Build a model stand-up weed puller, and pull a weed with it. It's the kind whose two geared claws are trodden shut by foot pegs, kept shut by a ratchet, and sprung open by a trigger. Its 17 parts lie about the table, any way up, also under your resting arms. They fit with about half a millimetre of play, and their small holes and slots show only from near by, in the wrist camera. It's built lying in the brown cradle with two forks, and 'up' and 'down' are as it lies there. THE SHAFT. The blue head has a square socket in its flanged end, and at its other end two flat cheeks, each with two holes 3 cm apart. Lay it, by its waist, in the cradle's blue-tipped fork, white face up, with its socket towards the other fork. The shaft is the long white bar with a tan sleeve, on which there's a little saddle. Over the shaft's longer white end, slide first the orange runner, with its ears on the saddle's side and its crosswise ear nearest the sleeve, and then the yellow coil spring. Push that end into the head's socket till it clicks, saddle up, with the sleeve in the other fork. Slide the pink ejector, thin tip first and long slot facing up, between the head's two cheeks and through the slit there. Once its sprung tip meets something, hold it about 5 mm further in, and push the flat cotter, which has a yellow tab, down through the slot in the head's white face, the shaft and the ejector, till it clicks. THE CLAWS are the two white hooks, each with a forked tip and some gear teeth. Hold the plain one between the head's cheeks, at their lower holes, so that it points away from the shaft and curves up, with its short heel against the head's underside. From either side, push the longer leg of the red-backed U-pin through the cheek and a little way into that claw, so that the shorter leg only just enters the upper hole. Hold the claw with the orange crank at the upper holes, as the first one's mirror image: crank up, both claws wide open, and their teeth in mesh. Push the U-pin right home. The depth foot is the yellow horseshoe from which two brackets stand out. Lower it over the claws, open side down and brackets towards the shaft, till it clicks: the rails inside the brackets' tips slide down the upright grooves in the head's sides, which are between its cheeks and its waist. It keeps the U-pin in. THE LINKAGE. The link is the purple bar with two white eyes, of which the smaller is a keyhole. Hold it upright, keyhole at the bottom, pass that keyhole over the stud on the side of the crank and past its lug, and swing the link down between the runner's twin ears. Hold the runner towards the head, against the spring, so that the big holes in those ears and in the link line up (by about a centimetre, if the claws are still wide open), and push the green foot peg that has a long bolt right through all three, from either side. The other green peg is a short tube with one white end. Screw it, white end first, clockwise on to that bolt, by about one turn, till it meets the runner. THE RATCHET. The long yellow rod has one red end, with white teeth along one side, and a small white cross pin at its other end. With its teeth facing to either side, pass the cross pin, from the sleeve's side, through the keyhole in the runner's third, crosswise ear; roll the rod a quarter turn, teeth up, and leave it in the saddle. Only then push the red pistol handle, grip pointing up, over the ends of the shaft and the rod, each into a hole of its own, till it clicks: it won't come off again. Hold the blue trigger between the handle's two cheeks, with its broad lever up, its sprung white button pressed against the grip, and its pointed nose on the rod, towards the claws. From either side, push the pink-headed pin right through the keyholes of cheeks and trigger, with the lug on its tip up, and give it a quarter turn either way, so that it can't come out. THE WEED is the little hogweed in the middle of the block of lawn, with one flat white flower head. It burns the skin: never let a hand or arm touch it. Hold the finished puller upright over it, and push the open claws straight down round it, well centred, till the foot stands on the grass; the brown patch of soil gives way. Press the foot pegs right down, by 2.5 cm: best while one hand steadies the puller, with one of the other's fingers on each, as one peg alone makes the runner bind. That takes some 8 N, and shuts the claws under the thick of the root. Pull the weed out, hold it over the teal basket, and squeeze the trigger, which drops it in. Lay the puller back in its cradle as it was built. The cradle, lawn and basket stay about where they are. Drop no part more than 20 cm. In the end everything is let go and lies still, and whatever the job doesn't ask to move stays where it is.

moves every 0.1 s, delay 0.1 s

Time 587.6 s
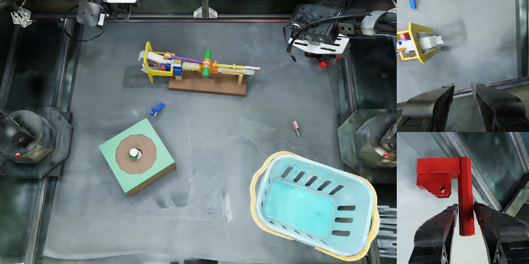C572 R585697367560580496566447447019 L445679382502600503596499474024

R489488486482502509490
R488488488482501510490
R487489488482500511490
R486490489483500512490
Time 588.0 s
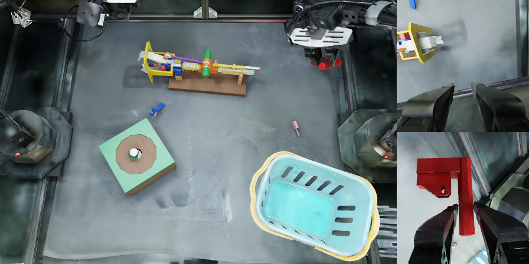C572 R582694363552582475572443460019 L445679382502600503596499474024

R485490490484500513490
R484491491484499514490
R483493493485498515490
R482493494486498516490
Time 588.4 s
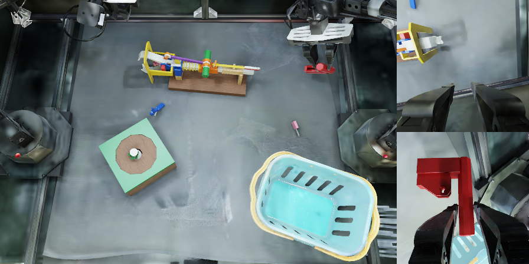C572 R578692359539582458581447473019 L445679382502600503596499474024

R482494495486498517490
R481493496487498518490
R481493498488498518490
R481492499489498519490
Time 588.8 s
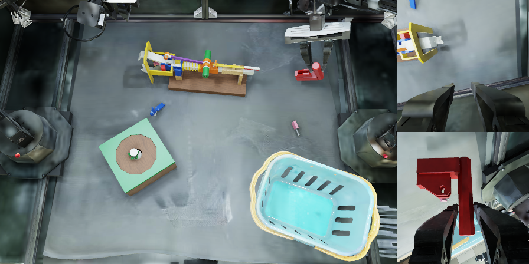C572 R573691357525579444591461484019 L445679382502600503596499474024

R480491499490498520490
R480490501491499520490
R480489502492499521490
R479489503494499518490
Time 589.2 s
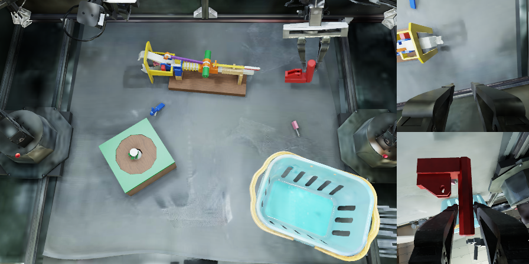C572 R568690357509575434598481491019 L445679382502600503596499474024

R480490504496499515490
R481491503497499512490
R485493502498499509490
R487495502500500505490
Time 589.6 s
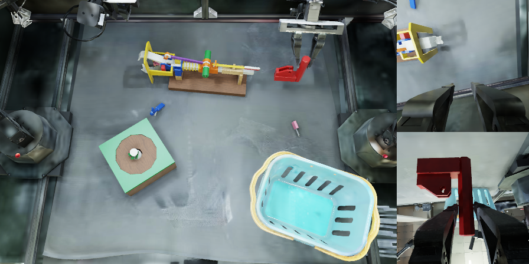C572 R563688358498571430600496493019 L445679382502600503596499474024

R488495502500500503490
R487495501
R487496500
R486496500
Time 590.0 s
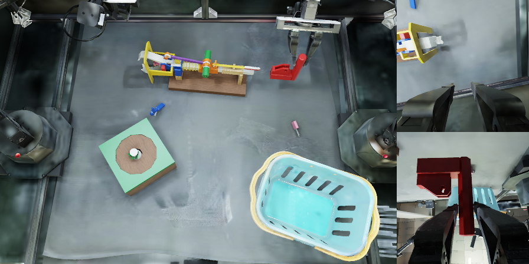C572 R560688359496570429600498492019 L445679382502600503596499474024

R487496499
R490495498
R493495497
R494495498
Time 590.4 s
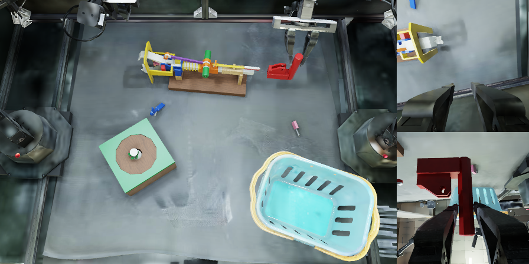C572 R559688359496570429600498492019 L445679382502600503596499474024

R494496498
R494496498
R494496498
R494496498
R494496498
R495496498
R497496499
R498497500
